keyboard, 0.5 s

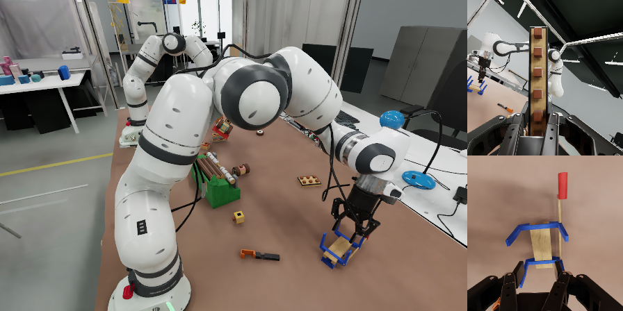R 355 614 501, -24 95 -18, 59 0 -81, 56. L 11 424 1102, -5 -22 -97, -82 -54 16, 32. Camera 716, 0 53 85, 100 0 0

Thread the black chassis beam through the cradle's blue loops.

R> f1 s1 x1 L> x32
